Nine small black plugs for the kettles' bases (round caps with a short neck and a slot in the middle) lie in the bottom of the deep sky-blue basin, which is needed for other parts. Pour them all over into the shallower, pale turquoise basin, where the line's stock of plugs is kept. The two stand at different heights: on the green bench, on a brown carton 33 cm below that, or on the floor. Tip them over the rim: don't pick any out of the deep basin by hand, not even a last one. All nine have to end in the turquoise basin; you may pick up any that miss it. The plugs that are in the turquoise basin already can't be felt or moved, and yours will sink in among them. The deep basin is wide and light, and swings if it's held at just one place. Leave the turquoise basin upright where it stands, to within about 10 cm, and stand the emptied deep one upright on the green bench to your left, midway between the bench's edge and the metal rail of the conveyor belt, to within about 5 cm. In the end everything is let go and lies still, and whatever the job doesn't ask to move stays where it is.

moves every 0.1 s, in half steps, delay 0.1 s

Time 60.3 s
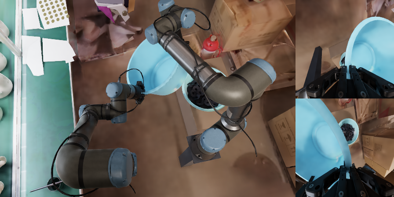C568 R538759412529591471594467488009 L489794373540586533507462592009

R388514479501496537492 L356456472501494534492
R383516478501494537492 L356458469500494535492
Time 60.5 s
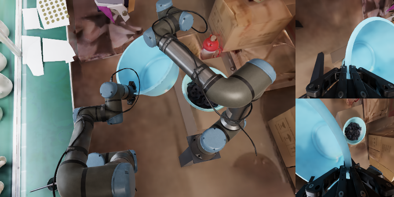C568 R528761410519594471597477489009 L476790371530589534510462592009

R382518477500494535491 L353456469500494535492
R378520476501494534491 L353456466500494535492
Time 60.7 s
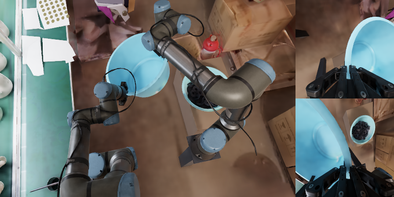C568 R520763408511595471599486491009 L466788369522591534511463592009

R376522474500494535491 L355458465498494534492
R370522474500494533491 L355460462498494531492
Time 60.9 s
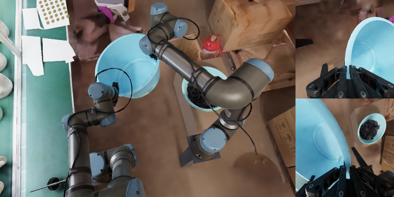C568 R506765405499596472600499493009 L450783365509594534515465592009

R366522473500494530491 L354460459498494531492
R360518470498496526491 L353462458498494528492
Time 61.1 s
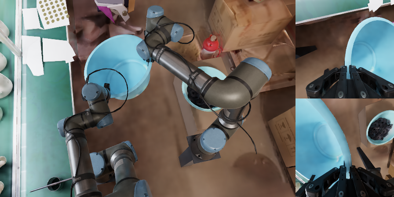C568 R497767404492595471600507495009 L440780362502594534516466593009

R360518470499496524491 L354464456498494526492
R356512469499496521491 L354468456499494521492
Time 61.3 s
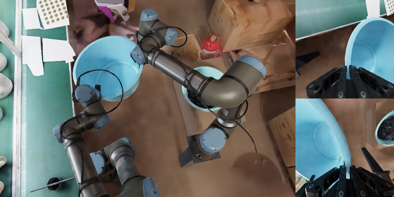C568 R481769400483594470599517496009 L424776357491594533517469593009

R355508468499494518491 L356470455498492520492
R355504468498494514491 L357474454499492516492
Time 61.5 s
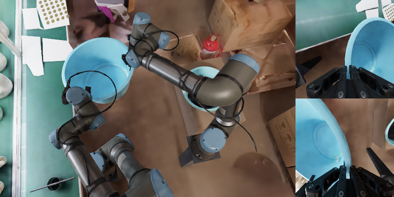C568 R471770398479593470598521498009 L414774355486593533517469594009

R355502465498494511491 L358476452499492513492
R355498465500494508491 L358482449500494508492
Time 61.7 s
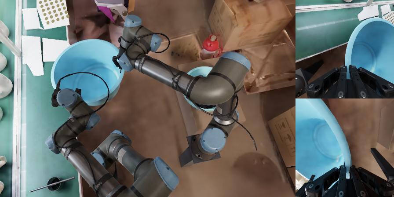C568 R454770394475592469597526500009 L398772349480593532516471594009

R355494465500494506491 L361484449500494506492
R355496462 L360492448499494501492
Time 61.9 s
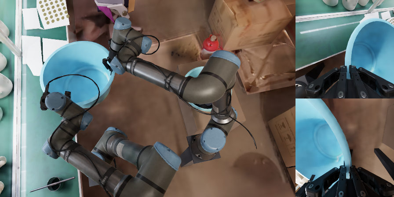C568 R444770391474591468596528501009 L389771346478592532516471594009

R356496461500496500491 L361494446499494501492
R359502458 L361502446
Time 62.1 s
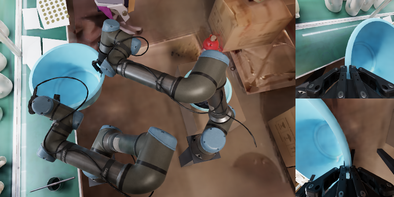C568 R431770388474591468596528503009 L377770341477592531514471595009

R357504459500496500491 L361504446500496500492
R359514455 L361514446500496500492
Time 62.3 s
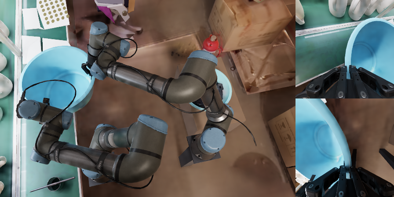C568 R418770384475591468596528504009 L364770337477592531513472595009

R359520455500496500491 L362520445
R376530457 L375530449
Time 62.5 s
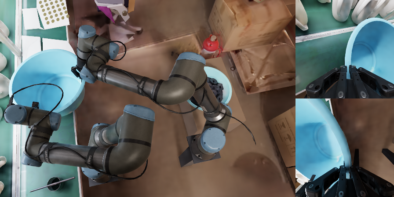C568 R405772380475591467596528505009 L352772332477592531512471595009

R388536461 L387538454500498500492
R421546470 L417546466
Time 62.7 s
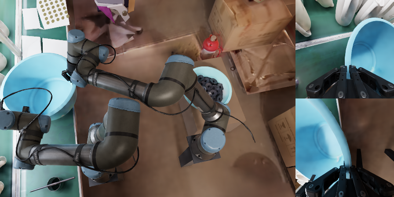C568 R391776375475591467596528506009 L339776326477592531512471595008

R441548478 L437546474
R471542490 L467542485
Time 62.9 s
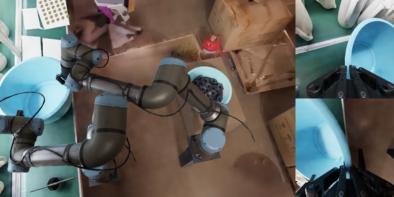C568 R386779372475591467596528506009 L333779324477592530511471595009

R484536496 L481538491
R496520502 L494522497
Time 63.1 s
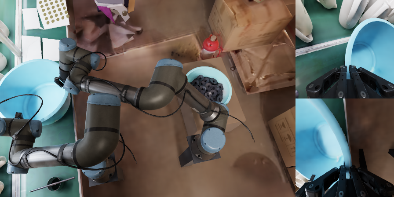C568 R383783371475591467596528506009 L331783323476592531511471595009

R500512503 L498512496
hold
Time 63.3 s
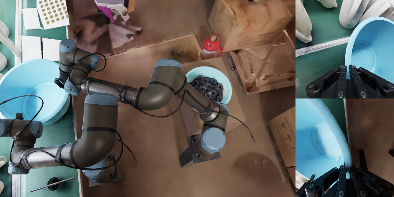C568 R383785371475591467596528506009 L330785323476592531511471595009

hold
hold
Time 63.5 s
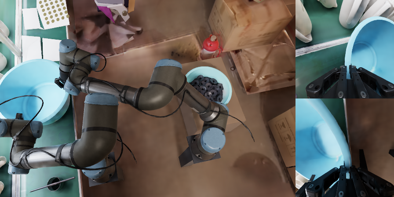C568 R383785371475591467596528506009 L330785323476592531511471595009

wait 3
R503500503500500500540 L500502497500498500540
R503500503500500500540 L500502497500498500540
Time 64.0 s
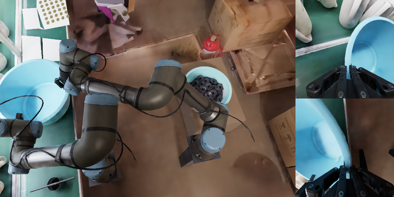C568 R383785371475591467596528506009 L330785323476592531511471595009

R503498503500500500540 L500500497500498500540
R501496501500500500533 L500496500500500500533
